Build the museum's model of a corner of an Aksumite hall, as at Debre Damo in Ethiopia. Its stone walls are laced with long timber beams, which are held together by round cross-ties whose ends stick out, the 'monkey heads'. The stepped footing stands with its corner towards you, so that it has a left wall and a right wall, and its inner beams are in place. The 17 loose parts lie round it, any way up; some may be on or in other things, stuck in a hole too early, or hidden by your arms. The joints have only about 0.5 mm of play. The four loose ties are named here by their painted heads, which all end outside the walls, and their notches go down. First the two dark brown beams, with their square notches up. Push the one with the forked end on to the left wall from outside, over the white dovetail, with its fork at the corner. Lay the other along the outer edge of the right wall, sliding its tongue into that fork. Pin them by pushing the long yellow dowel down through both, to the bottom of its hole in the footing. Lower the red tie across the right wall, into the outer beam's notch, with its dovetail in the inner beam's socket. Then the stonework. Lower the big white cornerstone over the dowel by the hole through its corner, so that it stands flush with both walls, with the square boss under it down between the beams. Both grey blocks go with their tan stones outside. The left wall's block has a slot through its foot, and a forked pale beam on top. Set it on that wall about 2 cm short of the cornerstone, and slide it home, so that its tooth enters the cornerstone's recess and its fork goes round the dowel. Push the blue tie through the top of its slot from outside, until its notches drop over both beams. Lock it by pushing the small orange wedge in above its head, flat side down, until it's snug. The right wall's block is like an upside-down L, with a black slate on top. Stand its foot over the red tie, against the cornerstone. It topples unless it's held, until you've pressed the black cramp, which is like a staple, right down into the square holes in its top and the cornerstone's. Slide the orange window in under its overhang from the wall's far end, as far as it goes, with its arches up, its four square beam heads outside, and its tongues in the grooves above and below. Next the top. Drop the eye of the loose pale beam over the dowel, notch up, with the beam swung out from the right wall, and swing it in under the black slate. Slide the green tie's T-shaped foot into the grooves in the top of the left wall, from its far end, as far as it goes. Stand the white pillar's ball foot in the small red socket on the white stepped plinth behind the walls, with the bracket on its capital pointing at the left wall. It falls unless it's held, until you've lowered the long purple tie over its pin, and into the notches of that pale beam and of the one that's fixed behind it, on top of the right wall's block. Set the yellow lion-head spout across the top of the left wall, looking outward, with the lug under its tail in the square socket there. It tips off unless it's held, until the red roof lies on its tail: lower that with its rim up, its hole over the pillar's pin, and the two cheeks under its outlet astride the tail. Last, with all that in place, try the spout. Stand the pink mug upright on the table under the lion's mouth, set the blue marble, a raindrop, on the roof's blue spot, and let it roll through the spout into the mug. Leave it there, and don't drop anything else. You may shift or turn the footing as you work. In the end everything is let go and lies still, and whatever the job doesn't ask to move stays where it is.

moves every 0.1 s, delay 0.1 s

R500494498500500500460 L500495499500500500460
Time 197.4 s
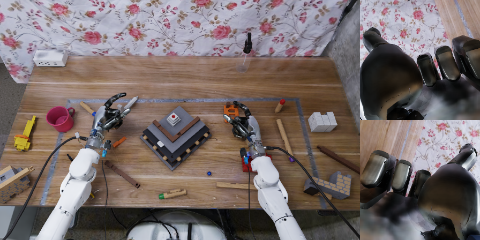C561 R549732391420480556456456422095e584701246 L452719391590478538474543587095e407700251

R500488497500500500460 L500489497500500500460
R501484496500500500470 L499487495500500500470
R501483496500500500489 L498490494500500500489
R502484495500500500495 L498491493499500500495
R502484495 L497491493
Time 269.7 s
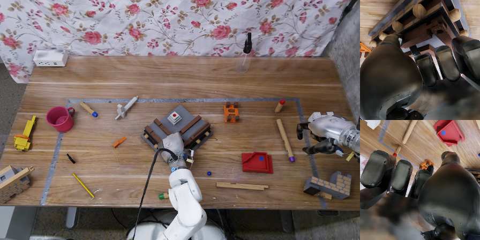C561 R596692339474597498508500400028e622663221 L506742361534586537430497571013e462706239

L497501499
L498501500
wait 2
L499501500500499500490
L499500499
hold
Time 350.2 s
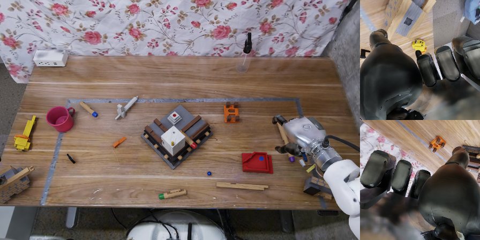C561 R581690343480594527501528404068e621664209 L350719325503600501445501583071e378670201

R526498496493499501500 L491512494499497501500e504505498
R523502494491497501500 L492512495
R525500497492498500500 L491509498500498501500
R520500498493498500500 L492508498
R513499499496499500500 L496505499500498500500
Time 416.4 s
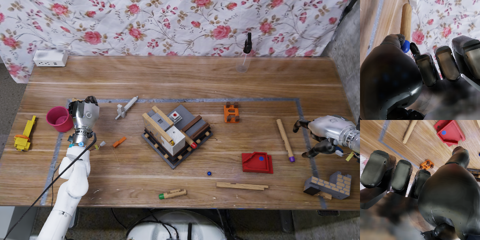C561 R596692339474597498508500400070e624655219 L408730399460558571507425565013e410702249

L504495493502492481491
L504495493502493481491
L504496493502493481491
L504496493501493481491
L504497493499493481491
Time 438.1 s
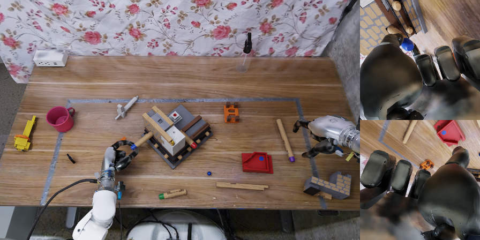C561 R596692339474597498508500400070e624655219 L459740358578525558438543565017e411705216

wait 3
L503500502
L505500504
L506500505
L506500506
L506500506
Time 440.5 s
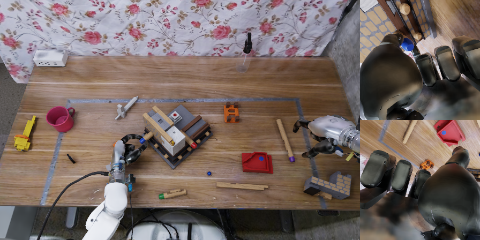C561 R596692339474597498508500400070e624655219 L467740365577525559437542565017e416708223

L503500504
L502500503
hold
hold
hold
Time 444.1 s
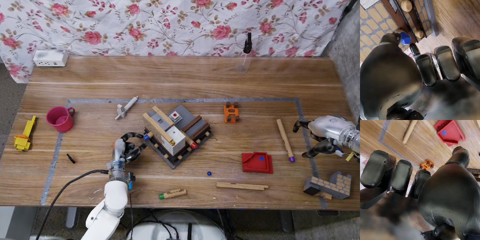C561 R596692339474597498508500400070e624655219 L467739365577526558436541565023e416708224

L500503498
hold
hold
hold
hold
L501500501500500500482
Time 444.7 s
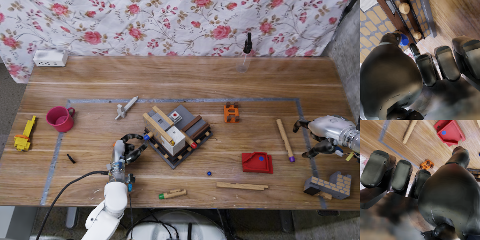C561 R596692339474597498508500400070e624655219 L466740365577527558436541565023e416707223

L502500502500500500482
L502499502500500500494
L502498503500500500505
L501497503
L502496504
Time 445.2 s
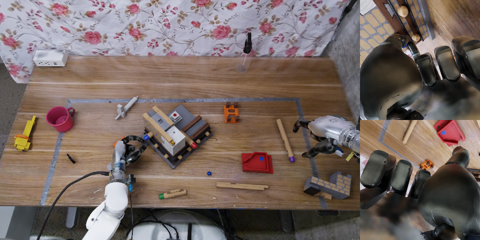C561 R596692339474597498508500400070e624655219 L467741364577527558436542564003e416708223

L502495505
L502495505
L501494506
L501495506
L501495506
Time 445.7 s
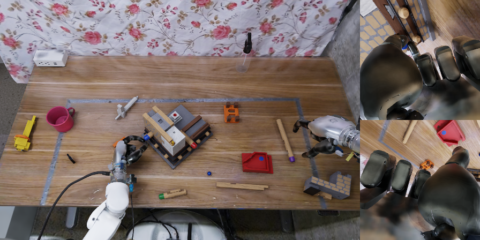C561 R596692339474597498508500400070e624655219 L467741365577528558436542564003e416708223

L501495505
L501494505
L502494505
L501494505
L501496504
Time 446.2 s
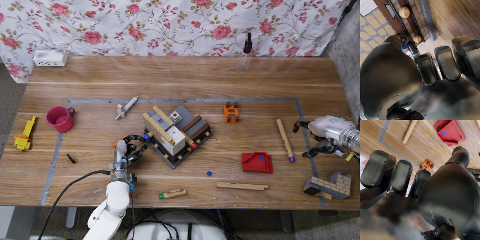C561 R596692339474597498508500400070e624655219 L468741365577528558436542564003e417708224

L500496504
L500496503
L500497502
L500498501
hold
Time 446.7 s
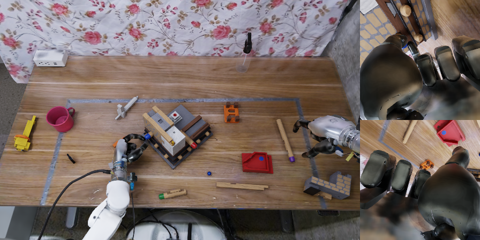C561 R596692339474597498508500400070e624655219 L468740366577527558436542565003e417708224

hold
L496499497
L493499493
L490501491
L491505488
L493509487
L494508488
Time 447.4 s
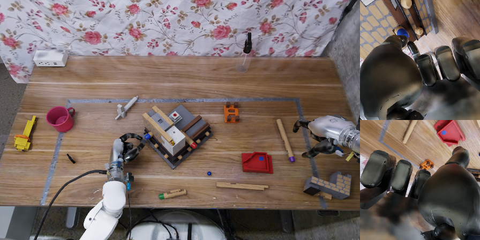C561 R596692339474597498508500400070e624655219 L465738364577526559436541565003e415707222

L494508489
L493508489
L494508490
L496508491
L499508493
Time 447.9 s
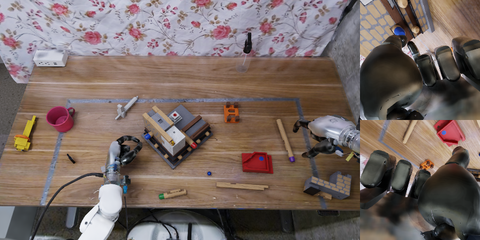C561 R596692339474597498508500400070e624655219 L462738362577526559436541565003e413706220

L500507494
L499507495
L499507495
L499506496
L500504497
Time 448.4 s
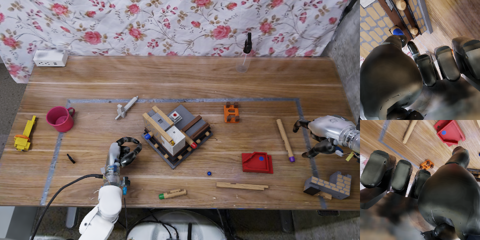C561 R596692339474597498508500400070e624655219 L462739361577527558436541565003e413706219

L500502499
hold
hold
L503501503
L507500507
L510498510
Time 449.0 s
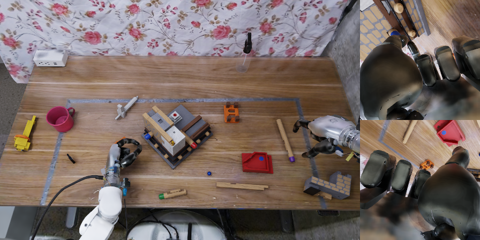C561 R596692339474597498508500400070e624655219 L463742361577528558436543564003e413706220

L510492513
L507492511
L506493510
L506493510
L506493511
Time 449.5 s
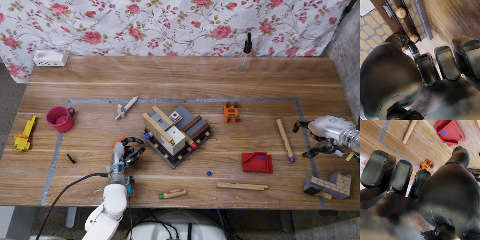C561 R596692339474597498508500400070e624655219 L466742363577528558436542564003e416707222

L505493510
L503493508
L502493506
L502493506
L502494506
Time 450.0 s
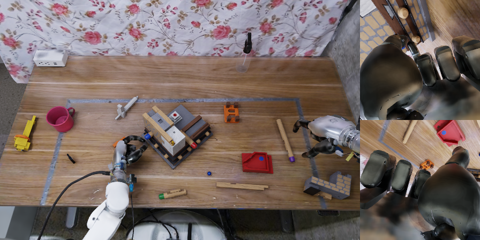C561 R596692339474597498508500400070e624655219 L468741365577528558436542564003e417708224

L502495505
L501497503
L502498502
L502499502
L502499502
L501499501
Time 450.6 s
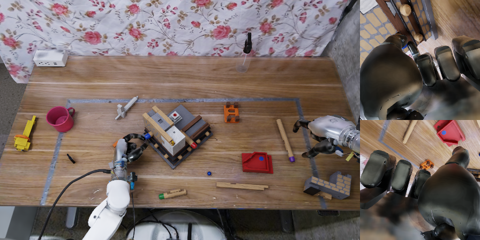C561 R596692339474597498508500400070e624655219 L468740366577527558436542564003e417708225

L501498501
L501498501
L501498501
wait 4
L497499496
L493499492
L490500490
L489505488
L491508487
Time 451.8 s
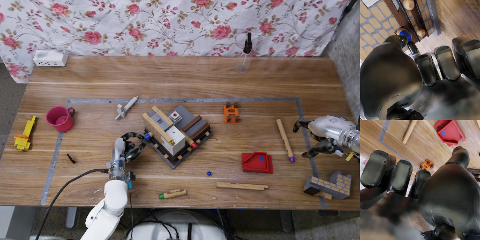C561 R596692339474597498508500400070e624655219 L466737365577526559437541566003e416707224

L493509490
L493510490
L493509490
L492509489
L492509489
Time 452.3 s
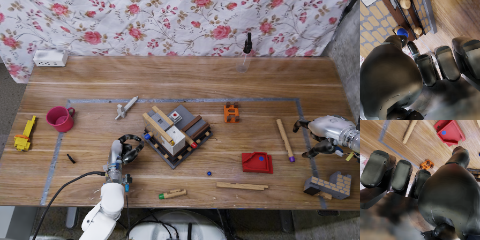C561 R596692339474597498508500400070e624655219 L464737363577526558437541566003e414707221

L494509491
L496509492
L497508494
L497508494
L497508494
L497508494
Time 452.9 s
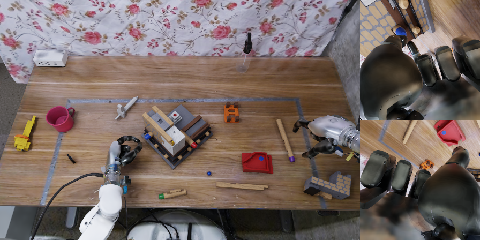C561 R596692339474597498508500400070e624655219 L463738362577526558437541565003e413706220

L498506496
L499504498
L499502499
hold
hold
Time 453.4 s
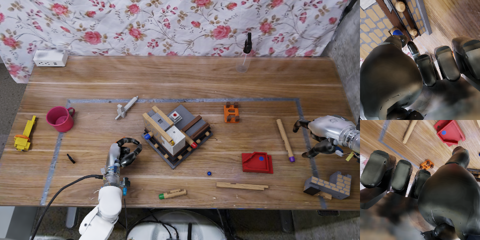C561 R596692339474597498508500400070e624655219 L462740361577527558436542565003e412706219

hold
hold
L498496501499506500540
L497492502499512500540
L497486510499515501540
L501482517499517501540
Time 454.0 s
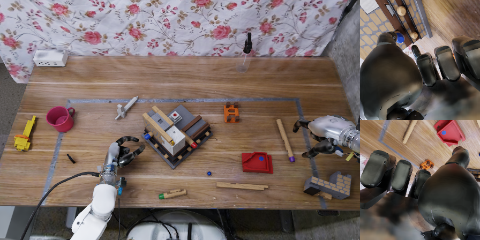C561 R596692339474597498508500400070e624655219 L463740360584528546447545571049e407703223

L503478523500517501539
L502475526501517501522
L504477526501517501508
L504478526501516501500
L505482522501512501500
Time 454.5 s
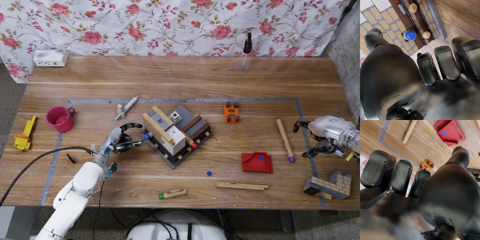C561 R596692339474597498508500400070e624655219 L467734367594529517471548582087e399698236

L504485518502509501500
L506488514501507501500
L503491510501504500500
L504492509
L506496507
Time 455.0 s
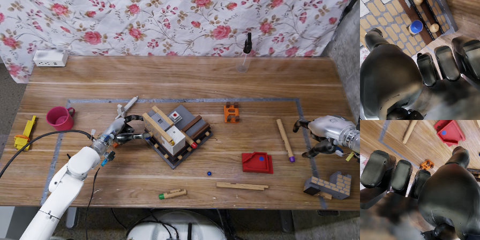C561 R596692339474597498508500400070e624655219 L468732371595529508478548585087e398696245

L508497506
L508496506
L505495505
L503494505
L502494504
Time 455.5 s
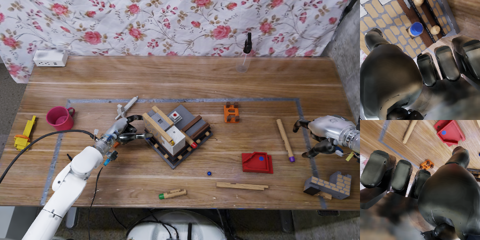C561 R596692339474597498508500400070e624655219 L470733372595529507479548585087e399696246

L502494504
L502493504
L502493504
L502495503
L501497502
L501498501
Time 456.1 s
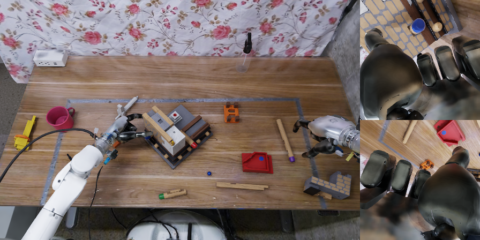C561 R596692339474597498508500400070e624655219 L471731373595529508479548585087e399696247

hold
hold
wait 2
L502500499
L503500498
L504500498
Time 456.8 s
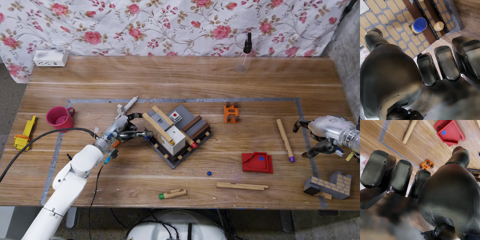C561 R596692339474597498508500400070e624655219 L471731373595529508479547586087e399696247

L503501497
L504502496
L503503495
L502505495
L501506495
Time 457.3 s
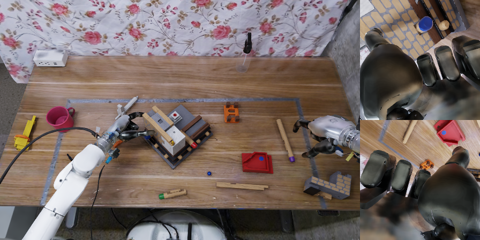C561 R596692339474597498508500400070e624655219 L473729373595529508479546586087e399696247

L501506495
L501507495
L501506495
L501505496
L501504497
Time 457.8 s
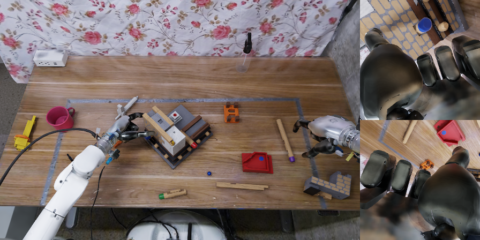C561 R596692339474597498508500400070e624655219 L473730372595529508478546586087e399696246

L501503498
L501503498
L501503498
L501502498
L501502499
L501502499
L501502499
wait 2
L496498501
L492496502
L490495503
L486490504
L481484504
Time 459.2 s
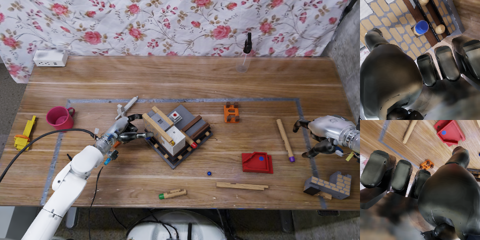C561 R596692339474597498508500400070e624655219 L471731371596529506480549585088e398696246

L484485505
L489489507503498501500
L494493506
L494493506
L494492506
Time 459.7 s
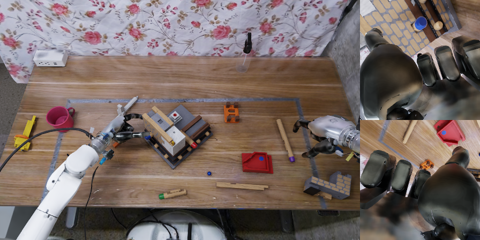C561 R596692339474597498508500400070e624655219 L468729371596529506480549585088e396695245

L494492507
L496493505
L498495504
L498496503
L499498502
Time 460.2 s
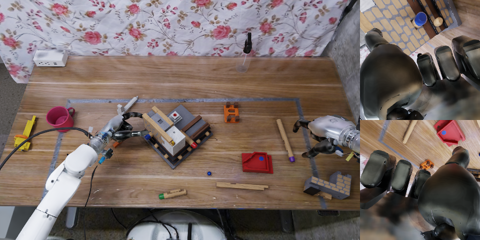C561 R596692339474597498508500400070e624655219 L467728372595529508479547585088e396694244

L499498502
L499498502
L500498501
L500498501
hold
L492497494
L484496487
L487510479
L496526472
L501524478
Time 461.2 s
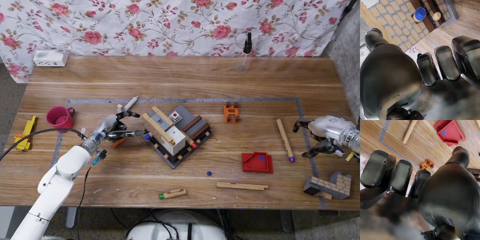C561 R596692339474597498508500400070e624655219 L463727368595529509478545587088e393693241

L502521481
L502519483
L503521481
L503518484
L506516489
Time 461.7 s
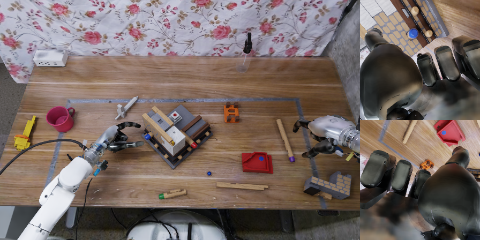C561 R596692339474597498508500400070e624655219 L463733362595529509478545586088e393694236

L508514493
L509513494
L508511496
L508509497
L507508498
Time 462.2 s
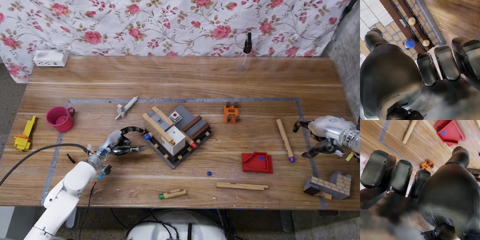C561 R596692339474597498508500400070e624655219 L466738360595529508478547586088e395696235

L507505499
L504502500
L503501499
hold
hold
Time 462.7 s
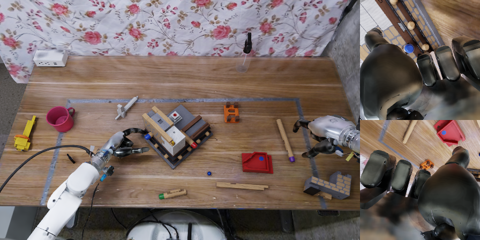C561 R596692339474597498508500400070e624655219 L467739360595529508478547586088e396696235

hold
L502501499
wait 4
L501500501
L502500502
L503500503
L503499503
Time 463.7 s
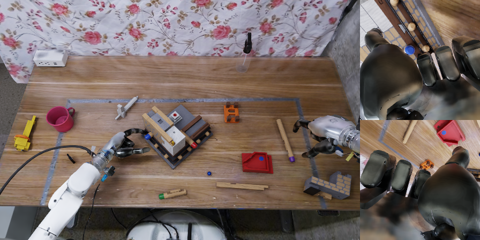C561 R596692339474597498508500400070e624655219 L468739360595529508479547586088e396697235

L503499503
L503499503
L502498504
L502498504
L501499503
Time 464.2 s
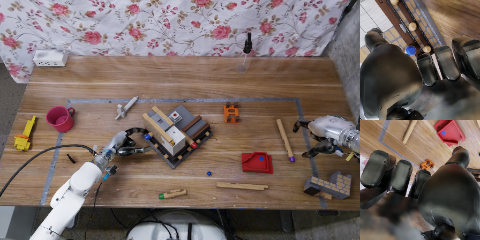C561 R596692339474597498508500400070e624655219 L470739361595529508479547586088e397697236

L501499502
L501499502
L501499502
L501499502
L500499501
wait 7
L495496499
L491494497
L489494496
L488496493
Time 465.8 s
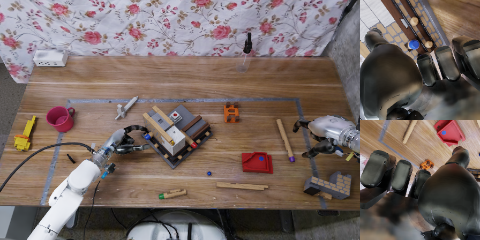C561 R596692339474597498508500400070e624655219 L467736362595529509478546586088e396696236

L486494493
L489497495
L495502496
L499505495
L500504496
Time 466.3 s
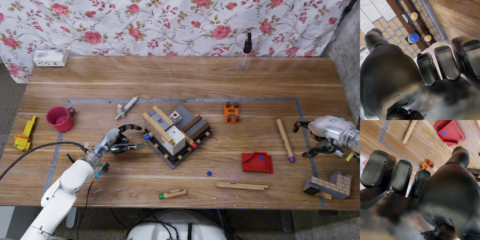C561 R596692339474597498508500400070e624655219 L464734362595529509478546586088e393695235

L500504496
L500504496
L499503497
L499502498
hold
hold
